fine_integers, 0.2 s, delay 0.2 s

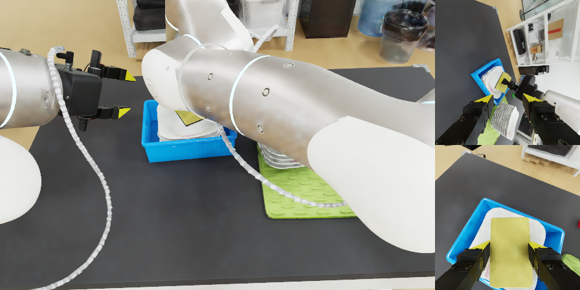R 793 99 124, 24 13 -96, 49 -87 0, 56. L 635 205 270, 71 -39 -59, 51 -29 81, 49. Camera 91 32 686, 70 0 -71, -3 -100 -3
79343,9901,12405,-29468,-7703,-4201,5623,63504,20474,26997,19561,11405,5916,4880

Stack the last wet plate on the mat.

79492,10300,9853,-29466,-7738,-4076,8158,63463,21692,27034,19432,11610,5907,8422
